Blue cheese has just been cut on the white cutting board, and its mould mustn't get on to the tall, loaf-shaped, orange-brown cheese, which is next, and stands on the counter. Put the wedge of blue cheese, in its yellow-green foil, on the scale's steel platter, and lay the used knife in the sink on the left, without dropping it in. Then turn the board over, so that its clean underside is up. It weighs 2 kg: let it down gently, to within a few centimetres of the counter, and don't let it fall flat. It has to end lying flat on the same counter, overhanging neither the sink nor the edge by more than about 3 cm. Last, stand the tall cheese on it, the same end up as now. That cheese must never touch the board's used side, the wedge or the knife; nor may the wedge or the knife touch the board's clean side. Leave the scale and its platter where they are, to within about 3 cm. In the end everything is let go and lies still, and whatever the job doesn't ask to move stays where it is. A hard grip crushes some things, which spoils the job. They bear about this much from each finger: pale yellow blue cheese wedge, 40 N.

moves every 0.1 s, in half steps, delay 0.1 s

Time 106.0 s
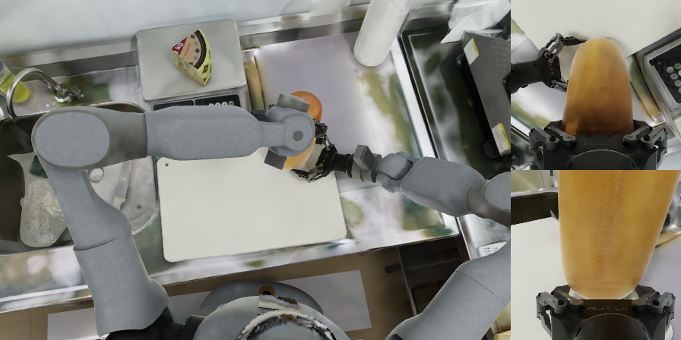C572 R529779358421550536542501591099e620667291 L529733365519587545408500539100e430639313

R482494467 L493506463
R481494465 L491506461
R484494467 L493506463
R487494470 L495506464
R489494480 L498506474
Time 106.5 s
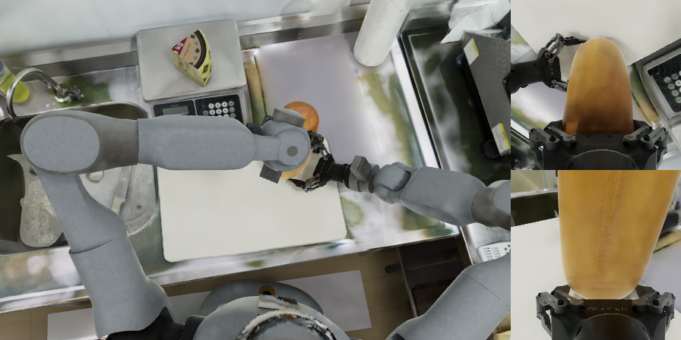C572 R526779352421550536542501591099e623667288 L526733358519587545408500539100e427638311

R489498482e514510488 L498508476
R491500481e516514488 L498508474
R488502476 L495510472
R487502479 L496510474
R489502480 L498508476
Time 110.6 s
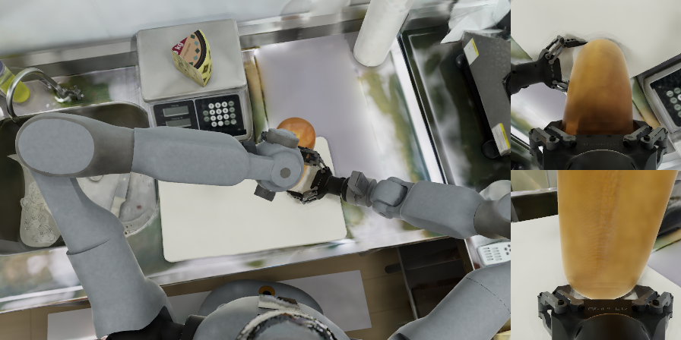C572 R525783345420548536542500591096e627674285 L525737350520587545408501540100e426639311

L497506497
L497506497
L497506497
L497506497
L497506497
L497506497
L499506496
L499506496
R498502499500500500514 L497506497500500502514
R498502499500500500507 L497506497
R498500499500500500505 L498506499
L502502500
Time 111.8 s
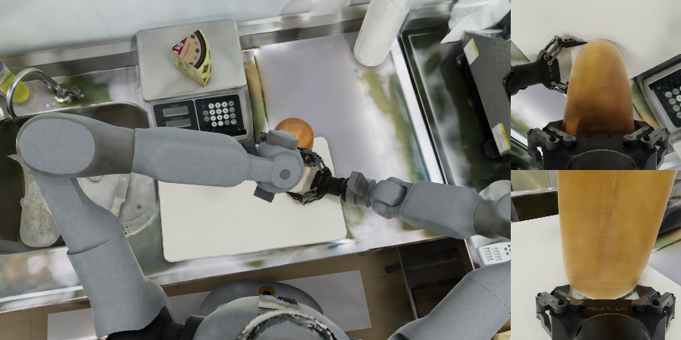C572 R525784344420548536541500591101e627674285 L524738350519587545408500540102e426639311

L504500499
L504500499
L504500499
L504488499
L504476499
L504472501
L506466507
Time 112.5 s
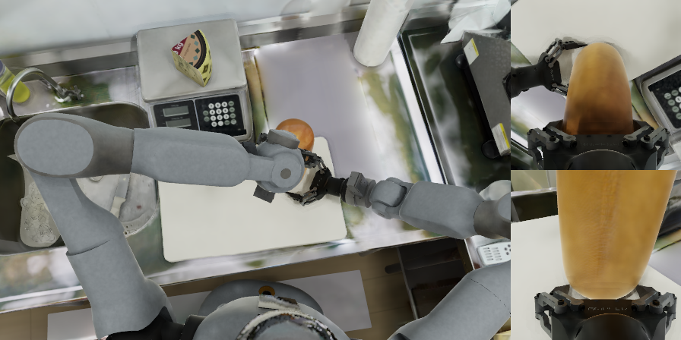C572 R525784344420548536541500591102e627674285 L524737348519588544408499540102e426638311

L504460509
L504456509
L503458512
L505466511
R511500495 L501466506
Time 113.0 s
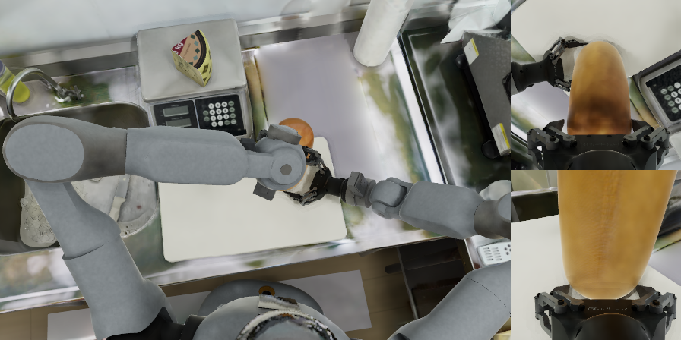C572 R525784344420548536541500591102e627674285 L524731348519588543409499541102e424635308

R520498491 L500464500
R524498488 L498462499
R515500494 L499474502
R517494494 L497478505
R520488489e521496474 L493482504
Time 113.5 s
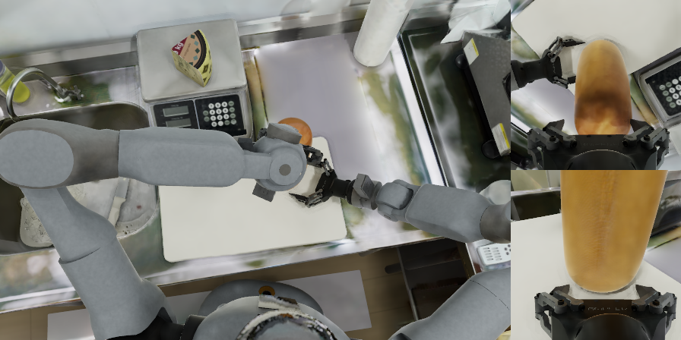C572 R529783343420548536541500591102e630673282 L524725346520588543409500541102e423633306

R524486490e524494470 L493478504
R522486491 L493480504
R520486491 L495480505
R520490491 L495480505
R519490491 L493482506
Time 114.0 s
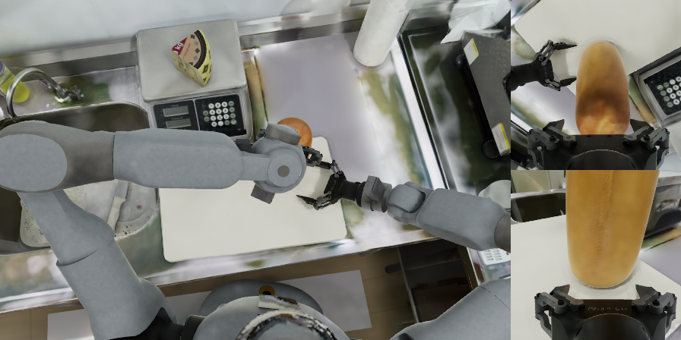C572 R534779340420548536541500591102e634671276 L523722344520588543409500541102e422632305

R515494492 L494484508
R511492493 L494486508
R509490496 L496486507
R509488496 L496486507
R507490496 L496486507
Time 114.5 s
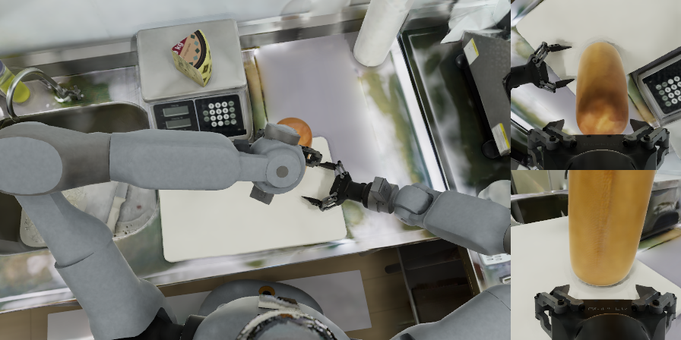C572 R537776339420548536541500591102e636669273 L523720343520588543409500541102e421631304

R507492496 L496488507
R507494496 L494488508
R505494497 L494488508
R505494497 L496488509
R505494497 L496488509
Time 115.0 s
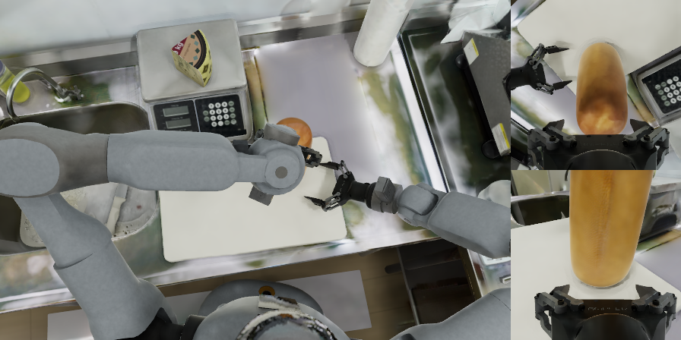C572 R538774338420548536541500591102e637667270 L523719343520588544409500541102e420631303

R505494497 L496488509
R505494497 L496488509
R505494497 L496488509
R505494497 L494488508
R505494497 L494488508
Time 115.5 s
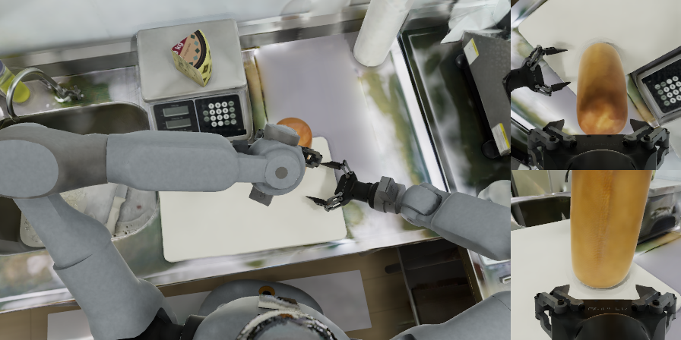C572 R539772338420548536541500591102e638666268 L522718342520588543409500541102e420630303

R505494497 L496488507
R505494497 L496488509
R503498497 L496490509
L496492509
L497492511
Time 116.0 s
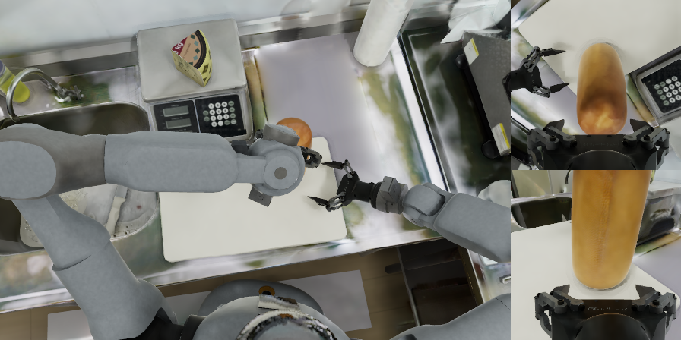C572 R540770337420548537541500591102e639665267 L522717342520588544409500541102e420630302

L497492511
L498492509
L499496504
L499498502
hold
hold
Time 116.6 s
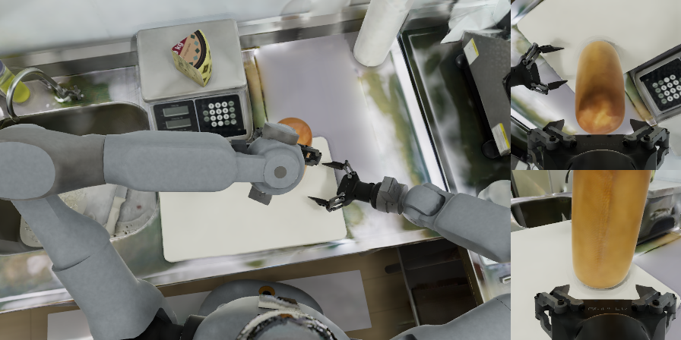C572 R540771337420548536541500591102e639665267 L522716343519587545408500540102e420630302

hold
hold
hold
hold
hold
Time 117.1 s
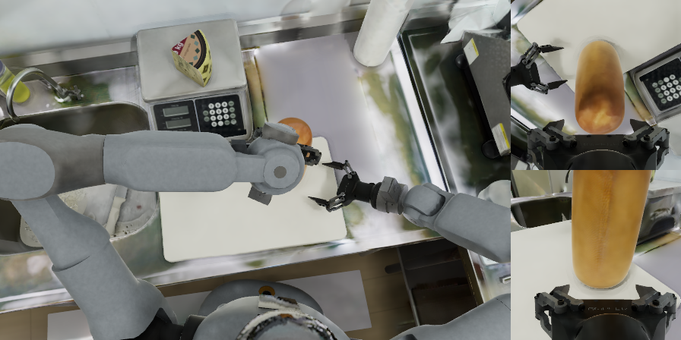C572 R540771337420548536541500591102e639665267 L522716343519587545408500540102e420630302

hold
hold
hold
hold
hold
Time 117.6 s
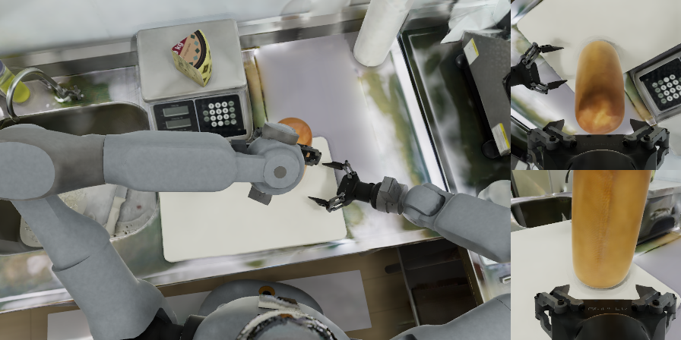C572 R540771337420548536541500591102e639665267 L522716343519587545408500540102e420630302

done
